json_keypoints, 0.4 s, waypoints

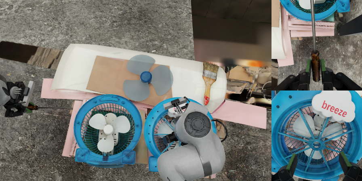R 366 -146 232, 19 -2 -98, 47 -88 11, 86. L 383 431 284, 0 -30 -95, -100 0 0, 19. Camera 78 -7 1261, 39 5 -92, 12 -99 0
{"right": {"points": [343.4, -143.9, 349.6, 341.0, -100.0, 226.1, 390.4, -192.6, 237.4]}, "left": {"points": [382.5, 467.5, 398.0, 363.3, 430.9, 283.6, 402.3, 431.0, 283.7]}}

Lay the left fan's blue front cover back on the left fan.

{"right": {"points": [354.4, -141.9, 306.6, 350.5, -98.2, 183.1, 399.4, -191.2, 193.8]}, "left": {"points": [382.6, 467.6, 397.9, 372.8, 431.0, 283.6, 393.1, 431.0, 283.6]}}
